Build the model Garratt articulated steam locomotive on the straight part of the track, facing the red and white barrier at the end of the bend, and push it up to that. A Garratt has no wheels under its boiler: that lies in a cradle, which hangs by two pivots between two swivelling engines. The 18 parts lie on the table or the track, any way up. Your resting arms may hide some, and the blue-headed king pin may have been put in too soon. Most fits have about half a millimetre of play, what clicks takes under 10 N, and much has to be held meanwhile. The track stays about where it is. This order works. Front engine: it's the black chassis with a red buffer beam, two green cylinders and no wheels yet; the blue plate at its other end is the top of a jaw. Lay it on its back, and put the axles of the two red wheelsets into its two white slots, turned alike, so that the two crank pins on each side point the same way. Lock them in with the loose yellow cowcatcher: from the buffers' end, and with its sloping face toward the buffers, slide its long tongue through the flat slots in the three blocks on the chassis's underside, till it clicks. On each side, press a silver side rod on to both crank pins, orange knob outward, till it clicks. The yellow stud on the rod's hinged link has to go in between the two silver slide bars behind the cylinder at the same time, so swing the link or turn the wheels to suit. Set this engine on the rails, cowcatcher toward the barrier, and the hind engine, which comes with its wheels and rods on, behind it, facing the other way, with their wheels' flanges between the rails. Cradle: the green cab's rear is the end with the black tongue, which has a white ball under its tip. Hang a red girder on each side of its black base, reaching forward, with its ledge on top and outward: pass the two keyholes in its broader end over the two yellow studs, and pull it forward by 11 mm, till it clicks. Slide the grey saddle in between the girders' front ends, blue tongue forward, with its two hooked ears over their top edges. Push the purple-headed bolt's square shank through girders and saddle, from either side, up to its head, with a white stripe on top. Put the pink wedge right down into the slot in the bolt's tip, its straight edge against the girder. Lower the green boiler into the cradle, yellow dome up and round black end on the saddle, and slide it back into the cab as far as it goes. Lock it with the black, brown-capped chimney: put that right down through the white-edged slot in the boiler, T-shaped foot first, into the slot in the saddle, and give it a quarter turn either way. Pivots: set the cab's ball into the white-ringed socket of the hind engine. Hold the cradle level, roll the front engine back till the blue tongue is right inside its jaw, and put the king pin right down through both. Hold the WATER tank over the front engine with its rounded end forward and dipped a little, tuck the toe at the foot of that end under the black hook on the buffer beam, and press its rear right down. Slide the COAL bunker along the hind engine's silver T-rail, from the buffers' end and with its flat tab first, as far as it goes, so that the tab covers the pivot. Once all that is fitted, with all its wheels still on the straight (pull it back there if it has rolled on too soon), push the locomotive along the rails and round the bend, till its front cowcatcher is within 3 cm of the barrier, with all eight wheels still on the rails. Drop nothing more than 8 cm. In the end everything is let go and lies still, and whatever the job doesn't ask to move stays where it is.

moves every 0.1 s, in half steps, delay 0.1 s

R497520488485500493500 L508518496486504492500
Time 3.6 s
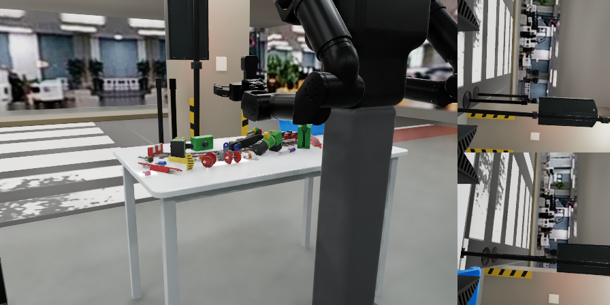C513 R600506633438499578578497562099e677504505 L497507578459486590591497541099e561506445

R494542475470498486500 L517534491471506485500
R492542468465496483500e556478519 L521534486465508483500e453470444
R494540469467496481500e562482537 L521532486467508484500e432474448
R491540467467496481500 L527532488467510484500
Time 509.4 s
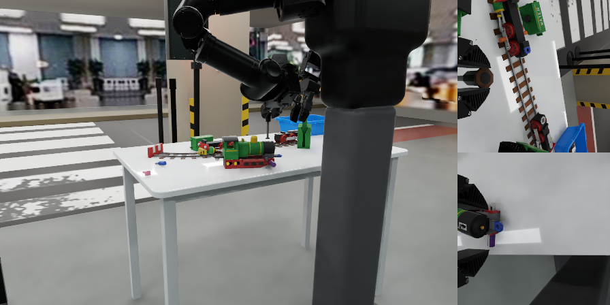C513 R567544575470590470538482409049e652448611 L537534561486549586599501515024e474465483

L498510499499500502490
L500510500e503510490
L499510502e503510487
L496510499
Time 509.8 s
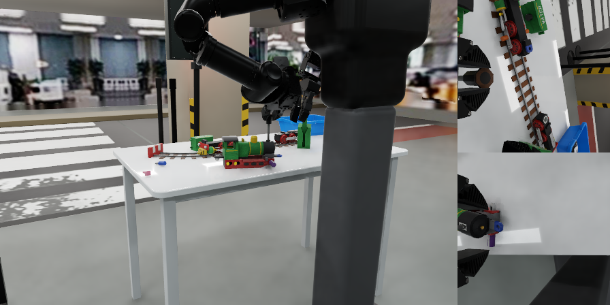C513 R567544575470590470538482409049e652448611 L537536561486549586599502515024e475466483

L498512499
L498514499
L498512499
L500506500
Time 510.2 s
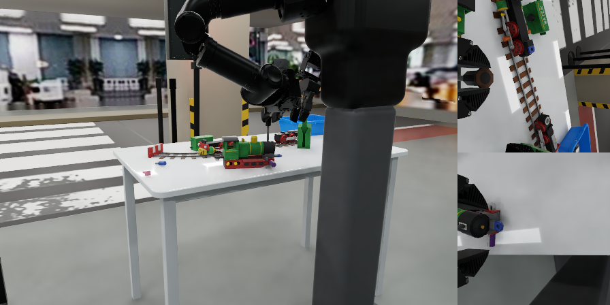C513 R567544575470590470538482409049e652448611 L537538561486549586599502515024e475467482

hold
Le502504491
Le502504491
hold
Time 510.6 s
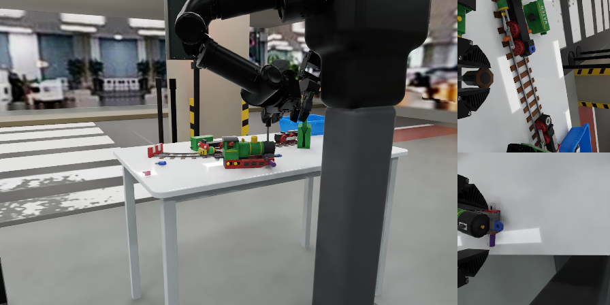C513 R567544575470590470538482409049e652448611 L537538561486550586599502515024e475468482

hold
hold
L500510500
L500522500
L500528500502498501490
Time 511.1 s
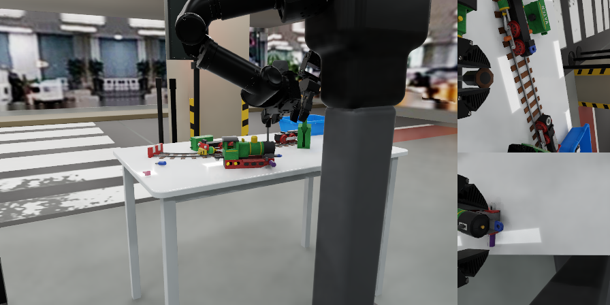C513 R567544575470590470538482409049e652448611 L537539561486549586599502515024e476469482

L500528500
L500530500
L497528500e509520492
L498518499e507516488
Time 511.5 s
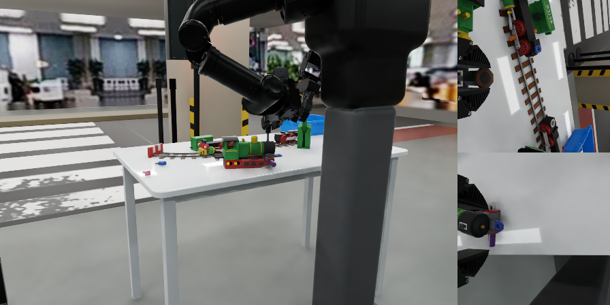C513 R567544575470590470538482409049e652448611 L537545561485549586599502516024e477473484

L498514499
L498516499
L498512499
L498510499
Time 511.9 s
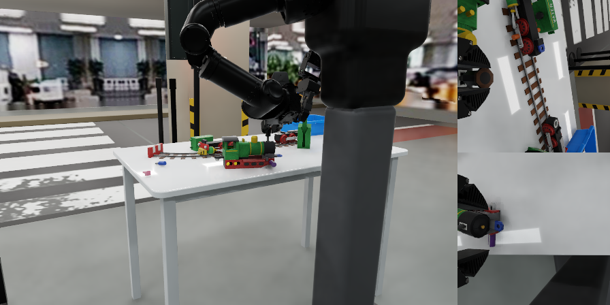C513 R567544575470590470538482409049e652448611 L537548561485549586599502516024e478475483

L499510502
L497510500e506512489
L498512499e506512487
L498510499
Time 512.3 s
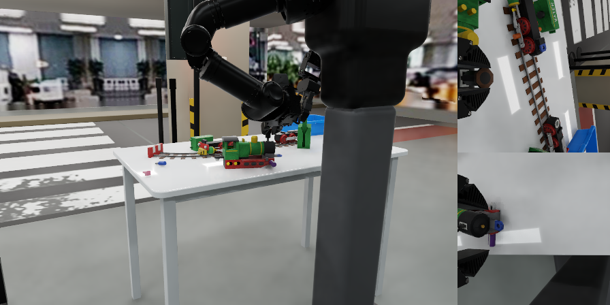C513 R567544575470590470538482409049e652448611 L537549561485548586599502516024e479476483

L500512497
L498512496
L498510496
L497510495
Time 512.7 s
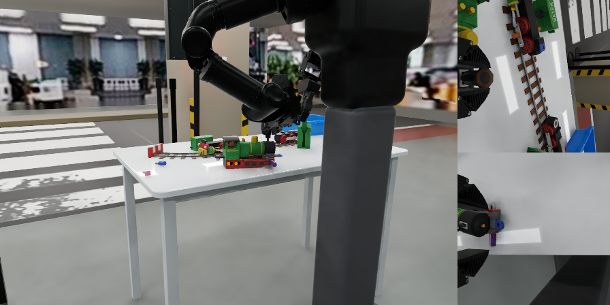C513 R567544575470590470538482409049e652448611 L537549562485548587599501516024e479476482

L497510495
L497510495
L497510495
L497510495
L497510495
L497510495
L497510495
L497510495
L499508494
hold
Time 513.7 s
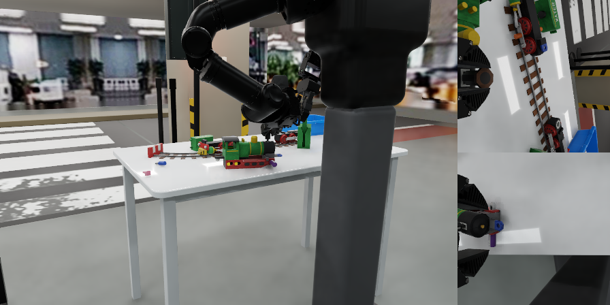C513 R567544575470590470538482409049e652448611 L537550561485548586599502516024e479476482

hold
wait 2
L500502500503498500490
L500506500
L500506500
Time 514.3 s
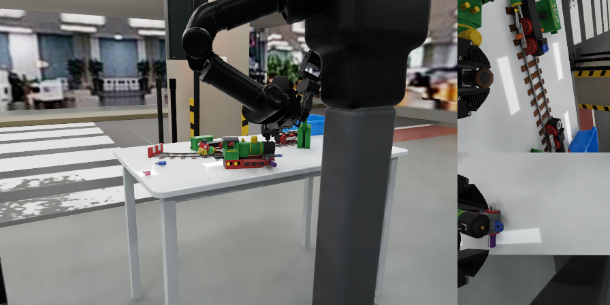C513 R567544575470590470538482409049e652448611 L537551560484548586599502517024e479477482

L499504502
L499504502504500498490
L500504503
L500504500
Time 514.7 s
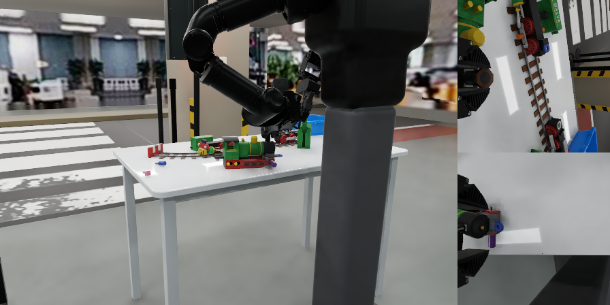C513 R567544575470590470538482409049e652448611 L537552561485547587599501517024e480478482

Le502504491
L500502500500516500490
L500502500500530500490
L497500498499536502490
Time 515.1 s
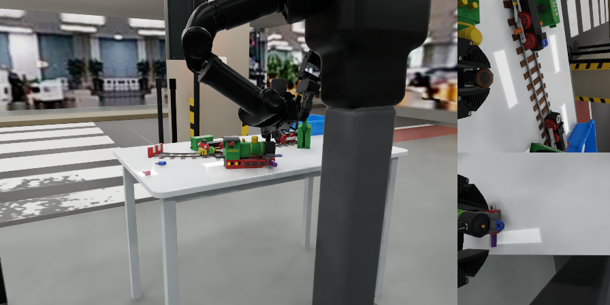C513 R567544575470590470538482409049e652448611 L537552561495546588600500506024e478474479

L497502498499538502490
L496502499499538502490
L494500501500538503490
L494500501502538501490
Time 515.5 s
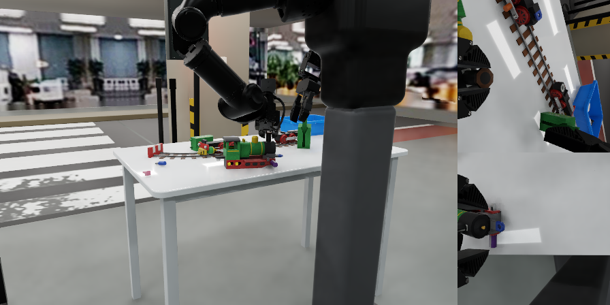C513 R567544575470590470538482409049e652448611 L538552561517547587598500480024e475466473

L494500501502538501490
L493500502500538503490
L490502502500538503490
L489502504503538502490
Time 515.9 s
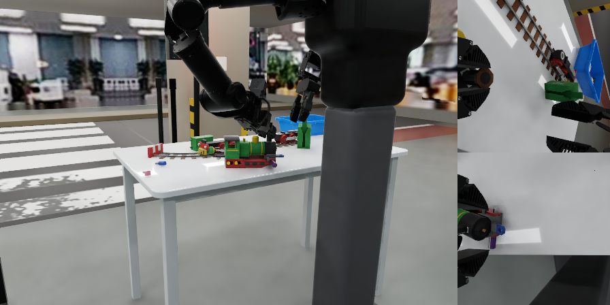C513 R567544575470590470538482409049e652448611 L539552560542547578588500453024e474460471

L489502504503538502490
L491502505502538504490
L491502505500538503490
L489502507500538503490
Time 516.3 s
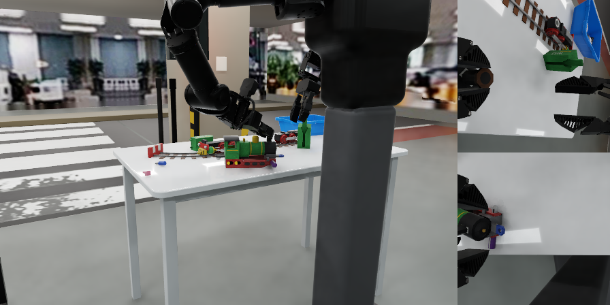C513 R567544575470590470538482409049e652448611 L539552560563546563571500429024e473459474

L489502507502538504490
L491502508503538502490
L491502508503538502490
L491502508502538504490
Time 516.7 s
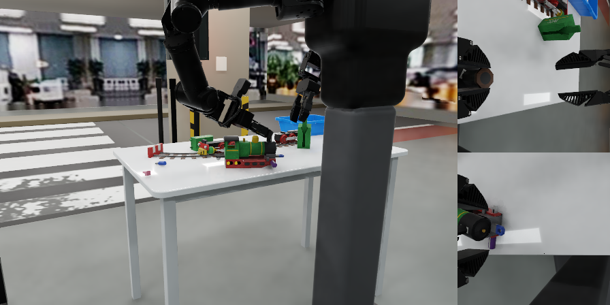C513 R567544575470590470538482409049e652448611 L539552559580546539544500410024e473460485

L491502505500538503490
L491502505502536501490
L491502508503532502490
L495502506502522501490
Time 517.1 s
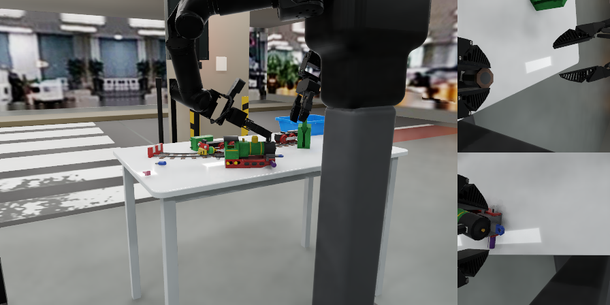C513 R567544575470590470538482409049e652448611 L538552559587546519521500402024e474462495

L495502506502512501490
L496502502
L498502503
hold
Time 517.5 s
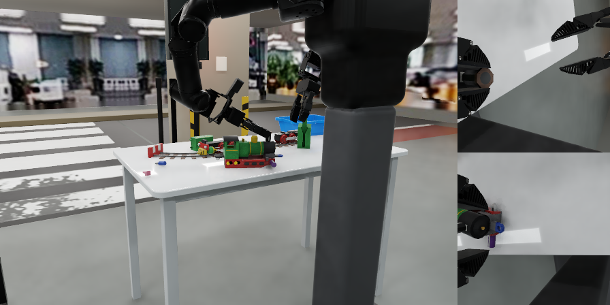C513 R567544575470590470538482409049e652448611 L538552560588547512513500401024e476463500

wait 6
L500500500
L500500500500500500514
L500500500500500500510
L500500500498500499508
L506496499
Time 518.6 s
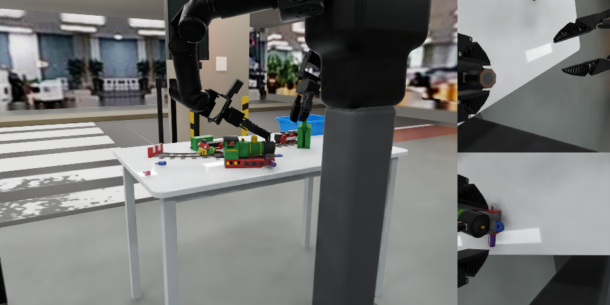C513 R567544575470590470538482409049e652448611 L537553560587547512513500401032e476464500

L506496499
L503496500
hold
L481488498
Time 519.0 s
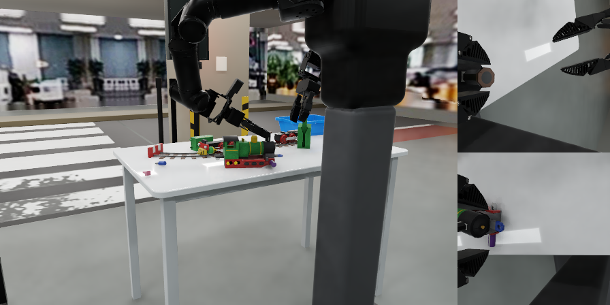C513 R567544575470590470538482409049e652448611 L538552560588547512513500401032e476463500

L465480495
L462482500
L472486500502500501514
L476488498502500501514
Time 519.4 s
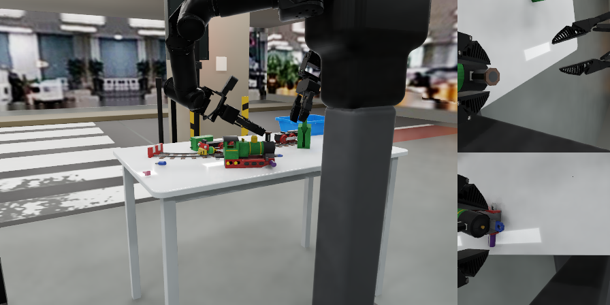C513 R567544575470590470538482409049e652448611 L532549559588546511512500401035e475462498

L476488501502498501511
L479490501500498500505
L484490500
L484492500
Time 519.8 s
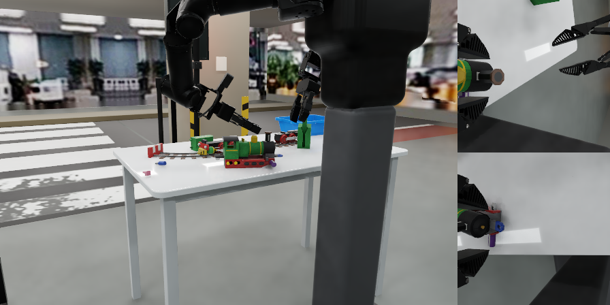C513 R567544575470590470538482409049e652448611 L529548559588546512513500401045e475461497

L484492500
L484492500
L489494501
L493496502
